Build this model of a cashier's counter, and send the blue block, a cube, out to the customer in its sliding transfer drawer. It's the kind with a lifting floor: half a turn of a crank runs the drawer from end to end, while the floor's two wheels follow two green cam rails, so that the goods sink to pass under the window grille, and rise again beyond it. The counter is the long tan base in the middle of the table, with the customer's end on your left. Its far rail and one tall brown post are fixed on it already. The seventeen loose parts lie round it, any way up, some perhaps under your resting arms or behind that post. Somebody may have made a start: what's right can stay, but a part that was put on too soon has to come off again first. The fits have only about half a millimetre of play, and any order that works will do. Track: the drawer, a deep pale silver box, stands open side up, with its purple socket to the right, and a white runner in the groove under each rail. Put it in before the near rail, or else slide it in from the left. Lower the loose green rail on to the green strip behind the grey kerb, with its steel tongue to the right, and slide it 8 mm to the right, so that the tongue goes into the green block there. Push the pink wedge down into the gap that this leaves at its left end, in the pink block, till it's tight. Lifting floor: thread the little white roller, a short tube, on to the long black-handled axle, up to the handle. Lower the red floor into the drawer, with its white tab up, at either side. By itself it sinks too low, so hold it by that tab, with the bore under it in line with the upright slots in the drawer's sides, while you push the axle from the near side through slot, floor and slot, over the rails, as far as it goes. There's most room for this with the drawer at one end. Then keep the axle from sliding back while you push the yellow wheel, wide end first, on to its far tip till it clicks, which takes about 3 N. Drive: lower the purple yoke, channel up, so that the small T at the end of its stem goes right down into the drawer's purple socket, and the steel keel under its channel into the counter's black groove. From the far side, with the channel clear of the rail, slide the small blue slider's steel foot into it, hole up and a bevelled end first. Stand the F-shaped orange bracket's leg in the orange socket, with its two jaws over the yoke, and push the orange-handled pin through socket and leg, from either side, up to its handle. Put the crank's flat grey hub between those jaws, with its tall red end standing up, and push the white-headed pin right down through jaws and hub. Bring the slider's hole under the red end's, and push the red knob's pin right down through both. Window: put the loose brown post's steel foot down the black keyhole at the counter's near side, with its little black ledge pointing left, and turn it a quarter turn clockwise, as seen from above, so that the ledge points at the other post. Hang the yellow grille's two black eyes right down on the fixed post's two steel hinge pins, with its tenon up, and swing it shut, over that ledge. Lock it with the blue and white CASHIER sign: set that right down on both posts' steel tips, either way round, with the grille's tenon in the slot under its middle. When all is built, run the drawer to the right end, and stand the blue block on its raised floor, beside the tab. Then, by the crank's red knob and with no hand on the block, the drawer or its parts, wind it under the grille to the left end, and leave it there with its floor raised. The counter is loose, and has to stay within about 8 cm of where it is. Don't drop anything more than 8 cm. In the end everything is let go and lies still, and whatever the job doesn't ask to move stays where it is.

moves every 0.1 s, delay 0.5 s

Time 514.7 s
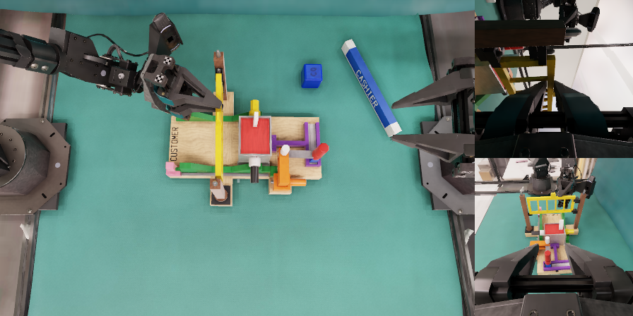C578 R555607288408538506506501600036 L499624299593490466491400503009

L499500502
hold
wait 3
L501500500
L502499498500498500492
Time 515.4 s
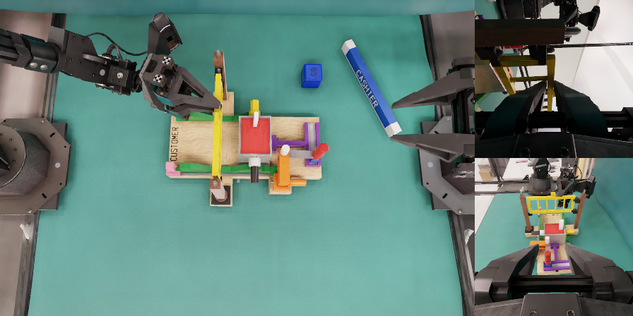C578 R555607288408538506506501600036 L498624299593491465491400503009

L502499498
L501499498
L501498499
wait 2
L501498499
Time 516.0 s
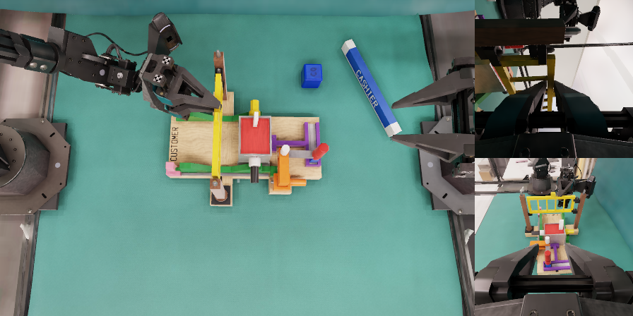C578 R555607288408538506506501600036 L498624299593491465491400503009

L501499498
hold
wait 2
R500500500500500500493 L500500500500500500514
R501500500500500500493 L500499501500500500513
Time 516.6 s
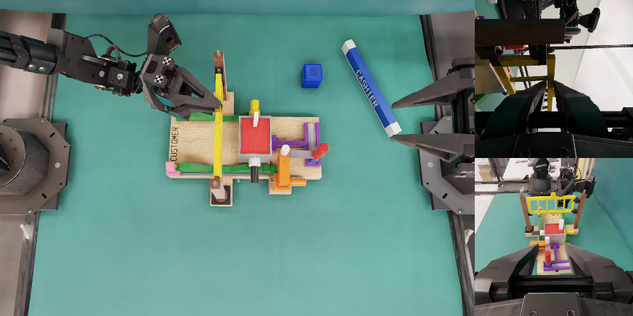C578 R555607288408538506506501600036 L498624299594491467491400503009

L498501500500500501510
L496501504
L493500505
L490500507
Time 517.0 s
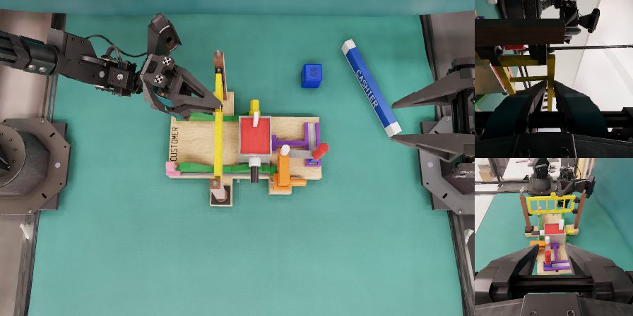C578 R555607288408538506506501600035 L498624299594491467492400503010

L488498508
L488498509
L487499509
L487499509
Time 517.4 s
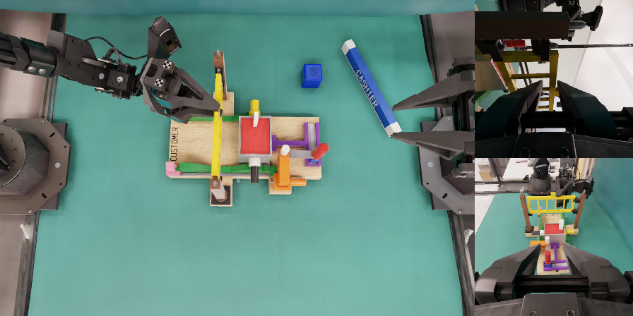C578 R555607288408538506506501600029 L498625298594492466493400504020

R497508500500500497500 L484494508501499498500
R495515501500500493500 L482488508502499496500
R496526509496506489500 L483485510508496495500
R498533517492512486500 L486484513514493495500
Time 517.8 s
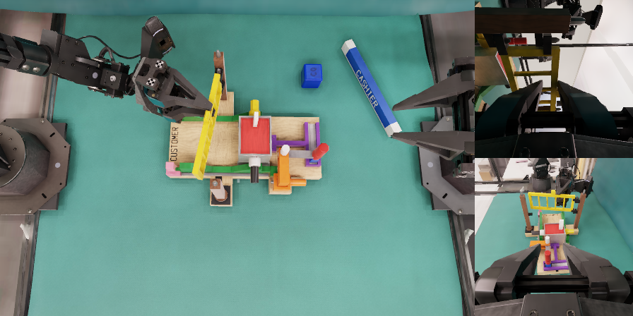C578 R555607288408538506506501600029 L495625298593492465493400504021

R503540524490517484500 L493484514521489496500
R507544528490520481500 L499484517526485497500
R512545529490522481500 L502483515528484498500
R515544529490523481500 L503481513528484498500
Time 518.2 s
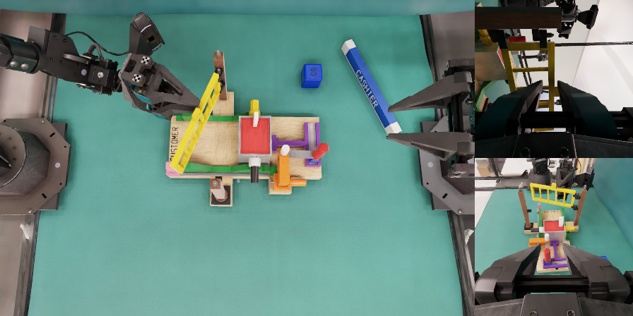C578 R554610288410542506508502600029 L489623299593491465492400502021

R520543529491524482500 L501480512527484499500
R524540528492525483500 L498479512527483500500
R528539527493525483500 L494478512526483501500
R531538527494525483500 L492478511526483502500
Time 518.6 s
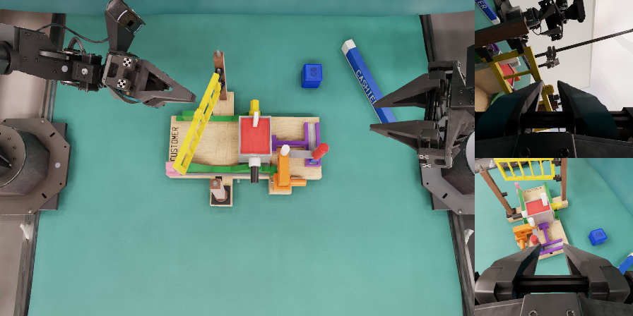C578 R555624296422560517530512595029 L487618301596496473488404474021

R533538528496527484500 L487479510526484504500
R535537528497528485500 L482480508525484505500
R530529527499525489500 L475482504525486508500
R526520527501522494500 L470486500524487511500
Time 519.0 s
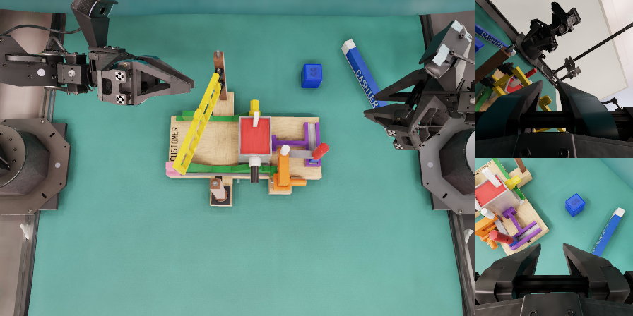C578 R562638307443577529560515579029 L487611303599502490495421440021

R517511517501513497500 L466491494522491513500
R510506507501505498500 L465495490519495514500
R504503501 L472501491514498512500
R504502500 L479505494510500510500
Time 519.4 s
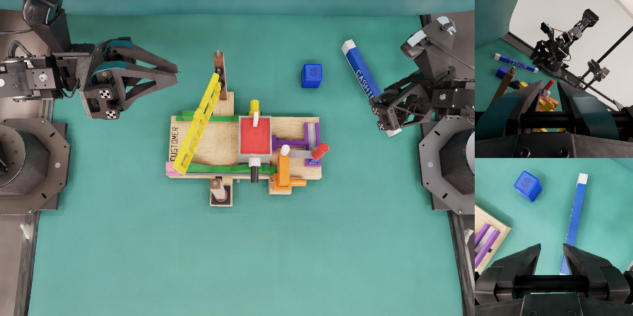C578 R573651316469587538585507552029 L482603304599507508511447416021

R504503499 L480509491510501509500
R504502499 L487507496506502507500
R503501499 L486508493506505508500
L481516487507509514500
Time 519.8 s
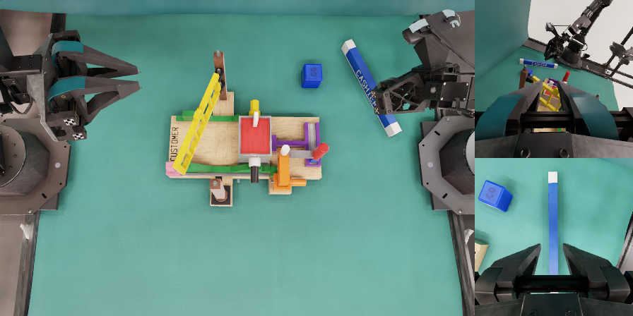C578 R578654322479588543592504538029 L470599299597516519523474406021

L477524477507513518500
L485519482501510513500
L495510491497505507500
L501503501496500503500
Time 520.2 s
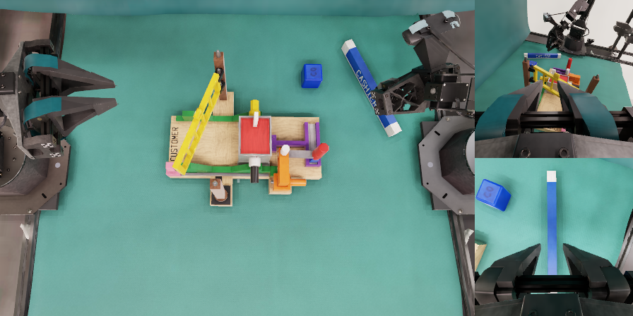C578 R578655322479588543592503538029 L463601295596522518521490403021

L502500506497497501500
L503499507498496501500
L503499507499497501500
L503499505
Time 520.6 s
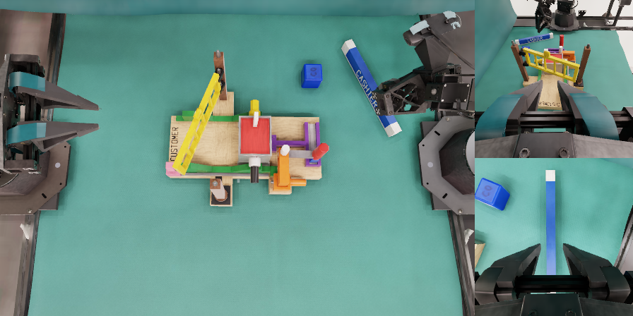C578 R579655322480588543592503538029 L456608286593536507506502400021

L503498504
L502496502
L501496501
L501497500
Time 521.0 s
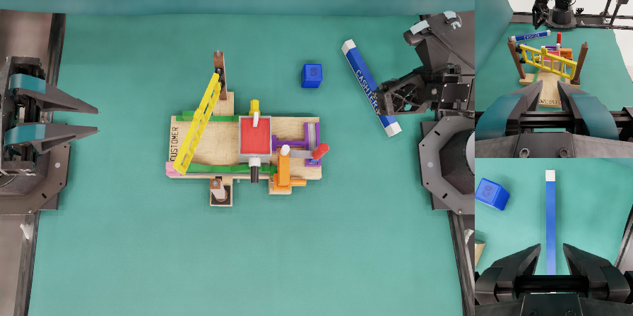C578 R579655322480588543592503538029 L455608287593537507508500400021

L501497500
hold
hold
hold
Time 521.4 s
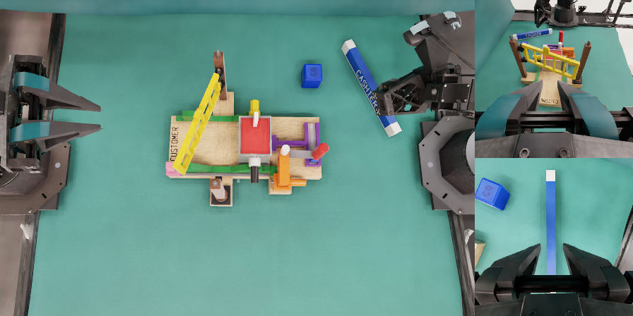C578 R579655322479588543592503538029 L456609288592538508509500400021

hold
R500514503499500497500
R502529505497500494500
R500530508498499495500
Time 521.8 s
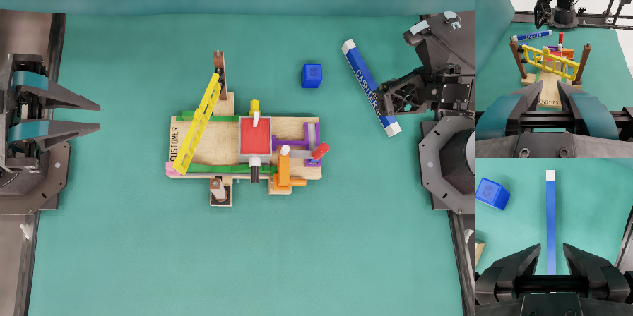C578 R579655322479588543592503538029 L456608288592538508509499400021

R497524511499500499500
R496518511
R498515509
R499510509501500501500
R496506509502500502500
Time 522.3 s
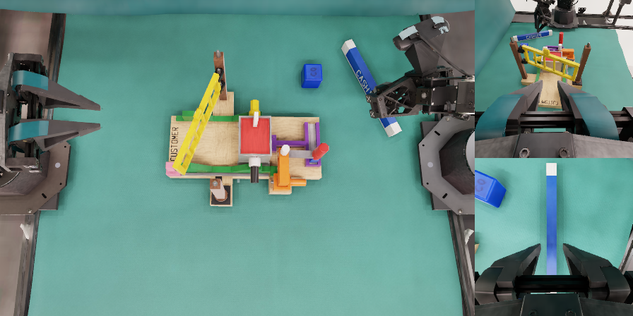C578 R578660323482589541592501539029 L456608288592537508509500400021

R498502508
R499501506501499501500
R500500505
R501500504
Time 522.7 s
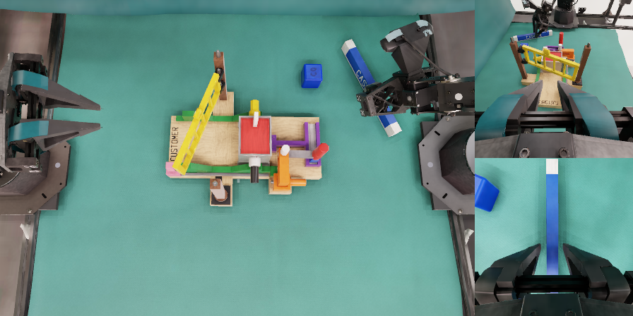C578 R576667326482589541592501538029 L456608288592537508509500400021

R502500502
R502500502
R503501502
R503500503
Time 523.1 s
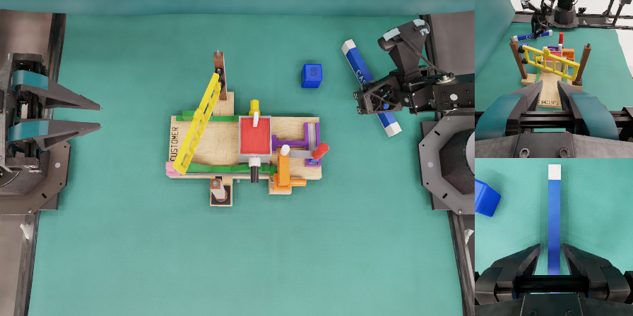C578 R575668328479588542592503540029 L456608288592537508509500400021

R502501501
hold
hold
R501500501501501500470
R500500501501500500470
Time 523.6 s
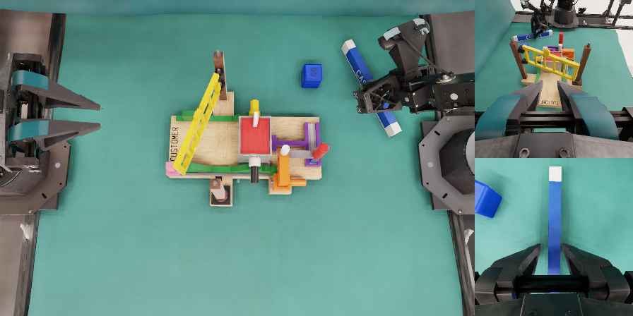C578 R575667328479588542592503540029 L456608288592537508509500400021

R500500499500499499484
R500500499500500499484
R500500500500500500484
hold
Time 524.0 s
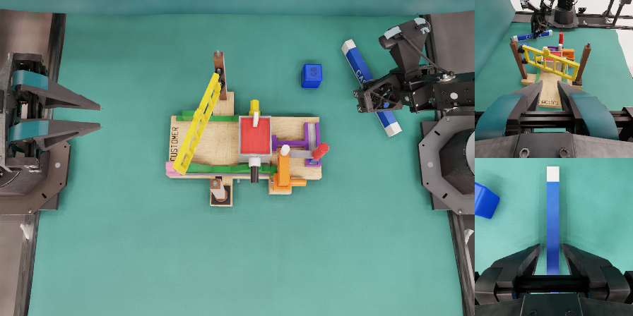C578 R575668328479588543592503539023 L456608288592537508509500400021

hold
L512502504503501507528
L524504508506502515528
L528513512506506522516
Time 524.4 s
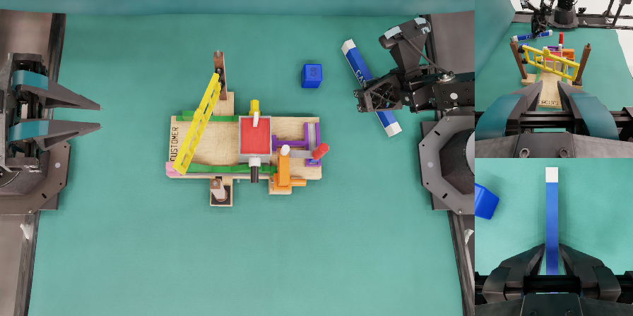C578 R575668329479588543592503539017 L456608288592537508509500400021

L527521512506509524500
L526524512502512522500
L527523509499515519500
L529520508496517514500
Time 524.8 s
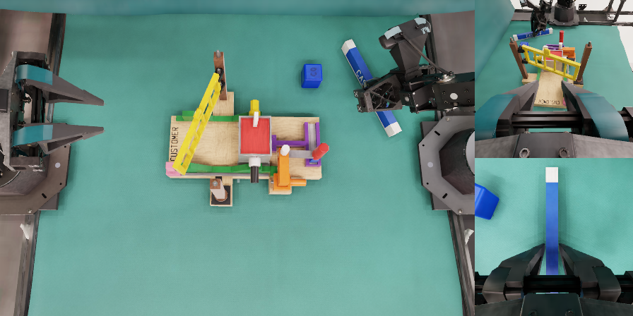C578 R575668329479588543592503539017 L459608289590542508508502400040

L531518508493518510500
L525516504492517504500
L519513500492515500500
L510506498495508498500
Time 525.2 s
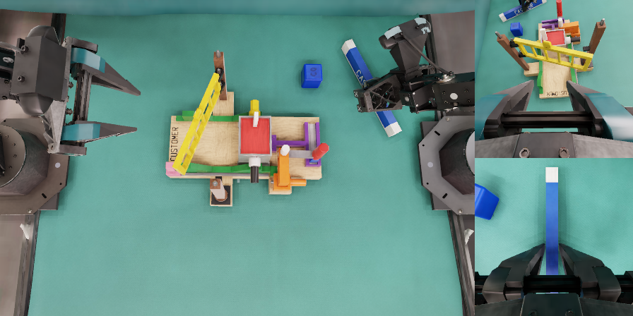C578 R575668329479588543592503538017 L470618293573568499488511401049

L504499497496503498500
L500495496
L499495497
L499495498
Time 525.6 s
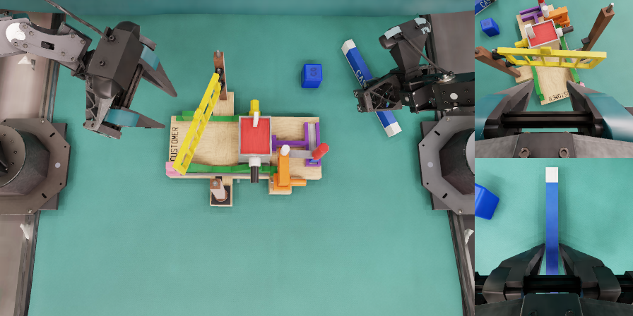C578 R575668329479588543592503539017 L478626295564574482468504405049

L499495498
L499496498
L499495499
L499497499
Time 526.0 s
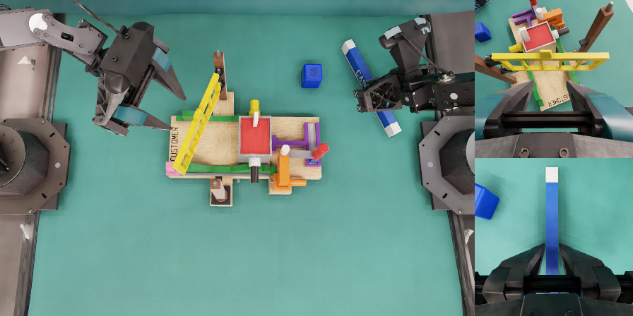C578 R575668329479588543592503539017 L480627294564573476463501407049

L500498499
hold
hold
hold
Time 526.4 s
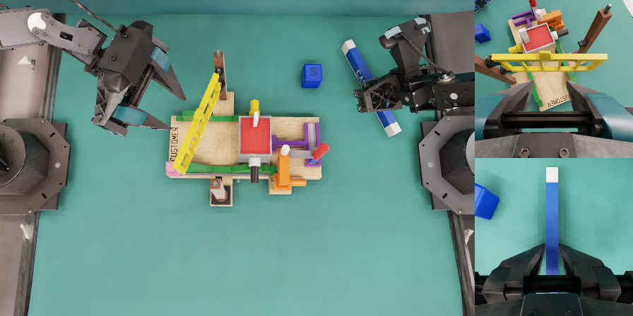C578 R575668329479588543592503539017 L480627294564573475463501407049

L506513497500500502500
L513527495499500504500
L518527492499500503500
L517520489500500501500
L514514491
L512513492
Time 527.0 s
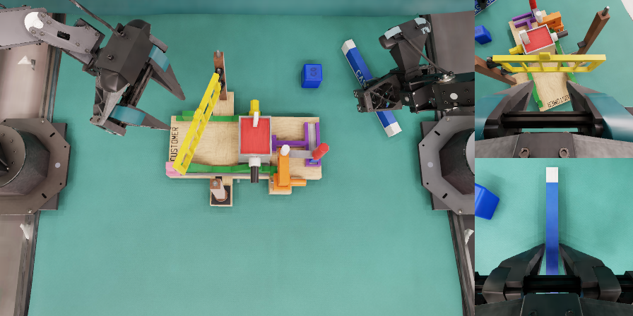C578 R575668329479588543592503539017 L480626294565572475463501407049

L510511493500501500500
L509508493500501499500
L507505494
L505503495
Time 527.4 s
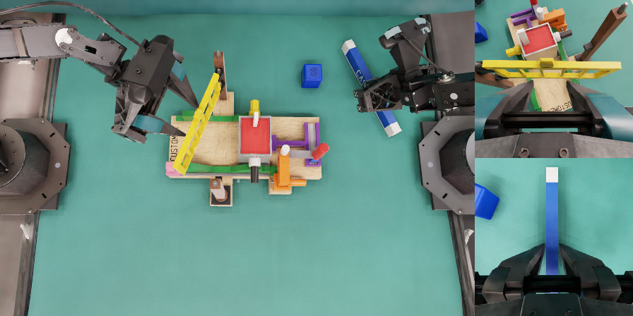C578 R575668329479588543592503539017 L485633293564573476465500406049

L503502495
L502502496
L502502497
L502501496
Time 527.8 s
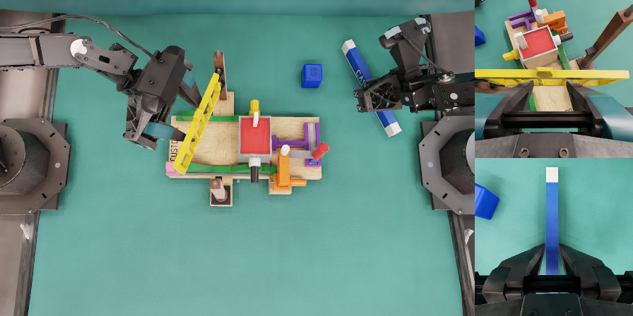C578 R575668329479588543592503539017 L489635291565572476465501406049

L502501496
L502501498
hold
hold
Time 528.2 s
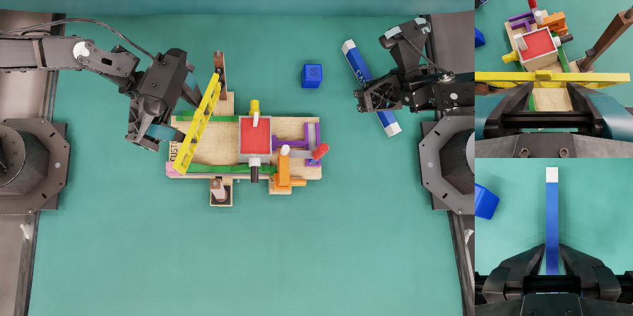C578 R575668329479588543592503539017 L489636291565572476465501406049

hold
hold
hold
L499500499500500500460
L500501500500500500460
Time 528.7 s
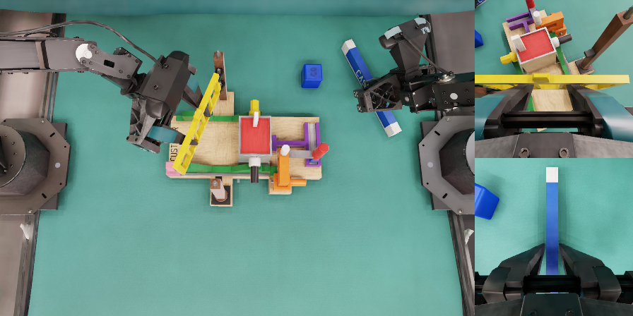C578 R575668329479588543592503539017 L490636290565572476464501407049

L500500500500500500464
L500500499500500500464
L499500499500500500464
hold
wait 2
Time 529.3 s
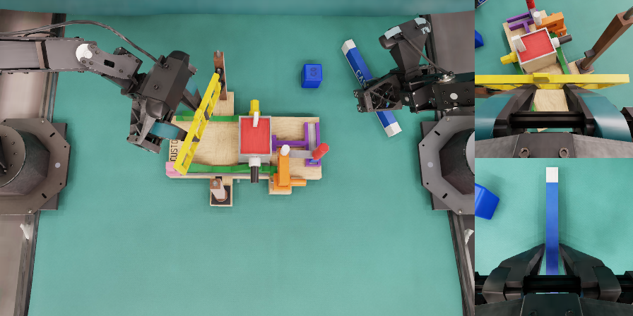C578 R575668329479588543592503539017 L490636290565572476464501407036

hold
L501500499500499500490
L502500499500497500490
L505500498500494499490
L507500498500492499490
L510501498501489500490
L512501499501487500490
L514500499501486500490
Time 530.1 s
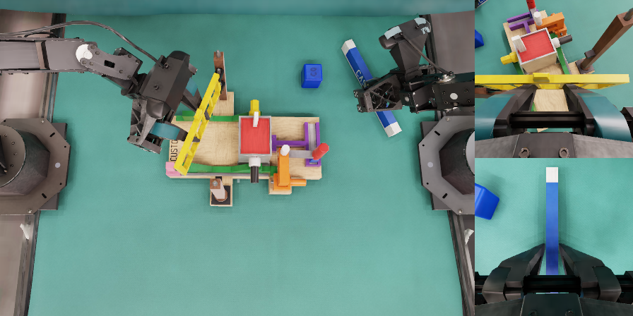C578 R575668329479588543592503539017 L490636290565572477465501406036

L514500499501487500490
L512500499501489499490
L509501500501491500490
L507501501501493500490
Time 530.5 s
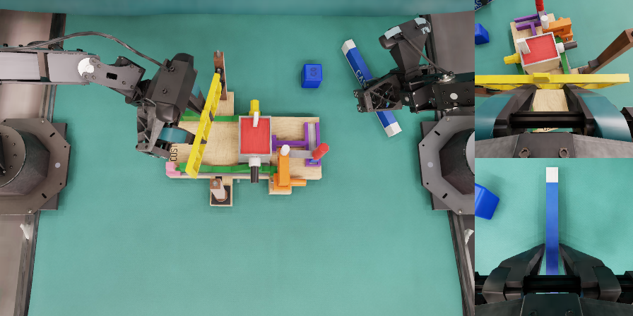C578 R575668329479588543592503539017 L494636290568572486479501402036

L504502500501495500490
L502502500
hold
hold
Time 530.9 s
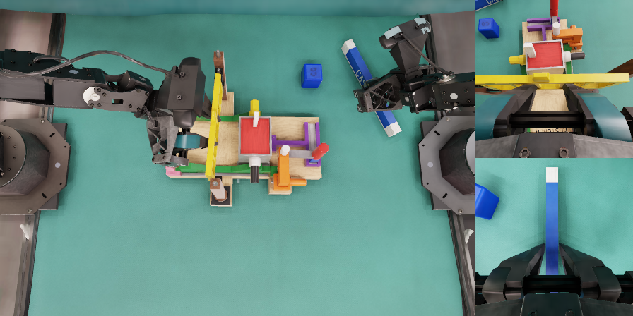C578 R575668329479588543592503539017 L497636290569572496493501400036

hold
hold
L500500500500500500514
L500501500500500500514
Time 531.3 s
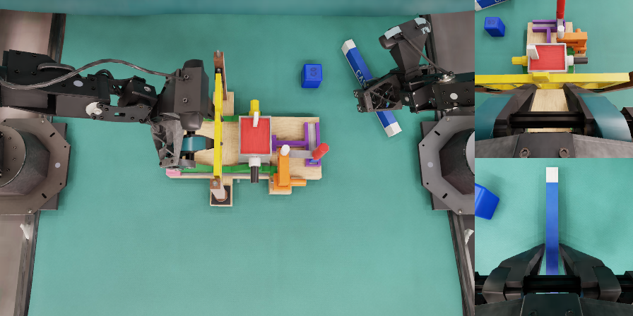C578 R575668329479588543592503539017 L498636290569572501499501400036

L499496500500500499511
L498491500501500498500
L493487502
L490484502
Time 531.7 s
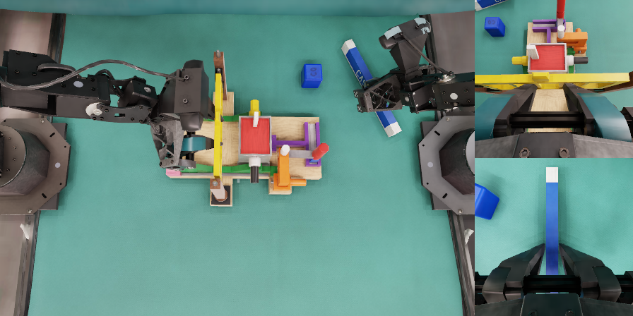C578 R575668329479588543592503539017 L498636290569572501499502400037

L487485502
L485488502
L481490502
L476494501
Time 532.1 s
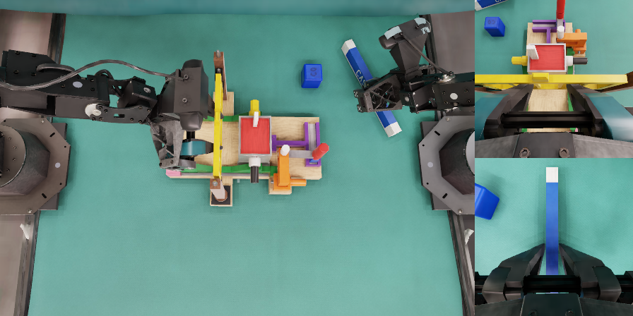C578 R575668329479588543592503539017 L498635290570572501500501400049

L468490502500498500500
L462485502501498499500
L453476501501497492500
L447470500502496486500
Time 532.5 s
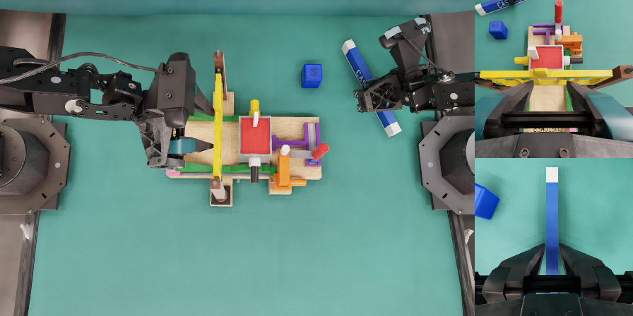C578 R575668329479588543592503539017 L495630289571571500499501400049

L441471500501494481500
L439476500501494479500
L448480500501495480500
L459482500501496481500
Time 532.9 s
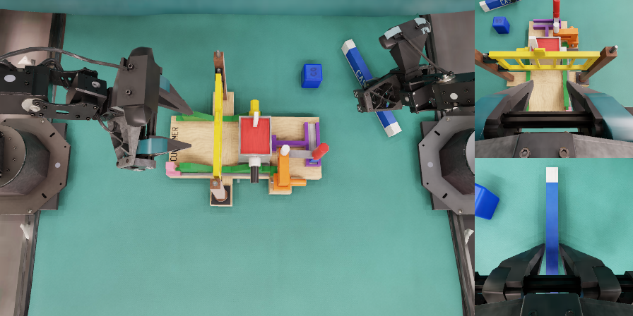C578 R575668329479588543592503539017 L484624288572569501500501400049

L477491501501498489500
L491500501501500497500
L498506502
L500507503
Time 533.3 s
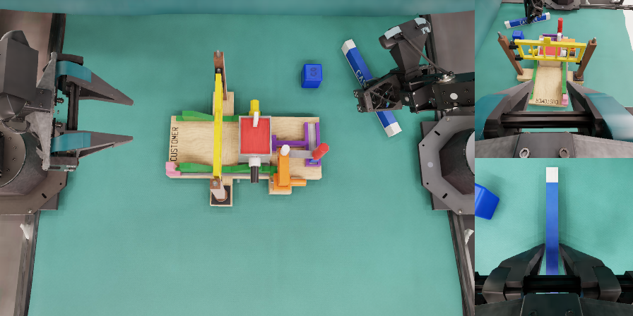C578 R575668329479588543592503539017 L464611288587549507507500400049

L501507503
L501508503
L501506503
L501504502
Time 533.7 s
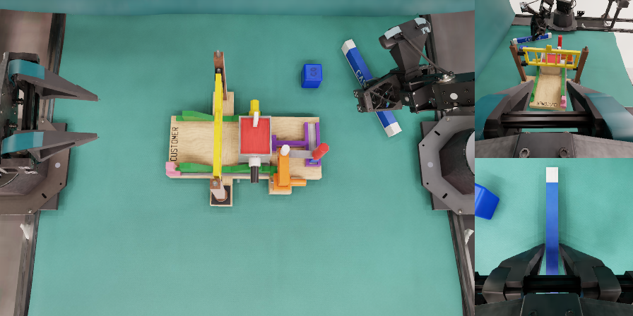C578 R575668329479588543592503539017 L456606287593536508508499400049

L500502502
hold
hold
hold
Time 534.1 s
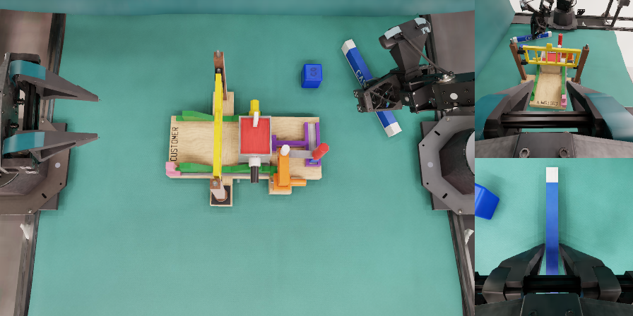C578 R575668329479588543592503539017 L456607287593537508509499400049

hold
R488481506503500505490
R476462513506500510490
R477462513504501506490
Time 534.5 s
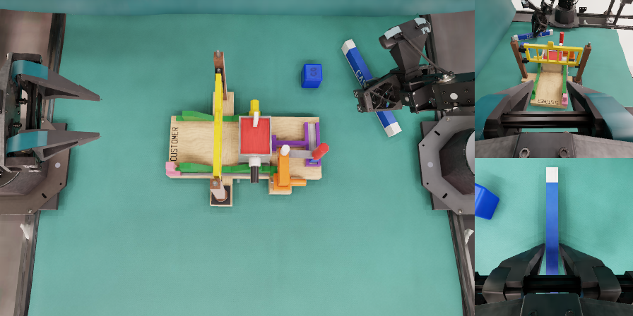C578 R575668329479588543592503539017 L456608288592538509509499400049

R484471509501502499490
R476471508500504495490
R462464508500505495490
R447458505501505498490
R442456503502506500490
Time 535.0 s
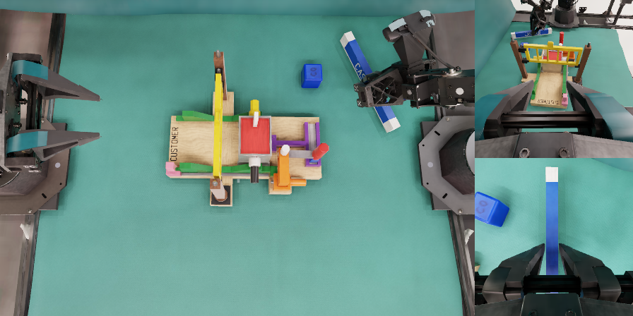C578 R572661331475586546592506539017 L456608288592538508509500400049

R438455498503507501490
R437454494503508502490
R437455488503508503490
R437456484503508503490
